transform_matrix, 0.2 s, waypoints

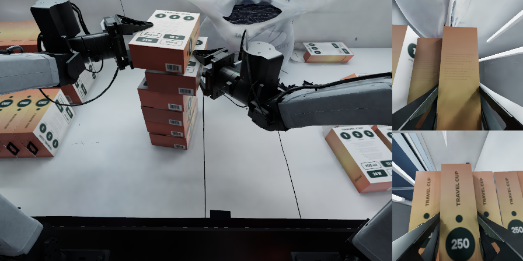R 412 3 250, 74 67 -4, -3 -2 -100, 56. L 430 122 309, 43 -90 -3, 5 -1 100, 57. Camera -81 0 550, 66 2 -75, 1 -100 -1
right matrix: 0.667 -0.031 0.744 0.412 -0.745 -0.025 0.667 0.003 -0.002 -0.999 -0.040 0.250; gripper: 0.056
left matrix: 0.903 0.053 0.427 0.430 0.428 -0.008 -0.904 0.122 -0.044 0.999 -0.030 0.309; gripper: 0.057

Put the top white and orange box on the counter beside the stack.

right matrix: 0.667 0.000 0.745 0.410 -0.745 -0.007 0.667 -0.001 0.005 -1.000 -0.005 0.270; gripper: 0.052
left matrix: 0.903 0.000 0.429 0.430 0.429 -0.005 -0.903 0.125 0.002 1.000 -0.004 0.343; gripper: 0.051
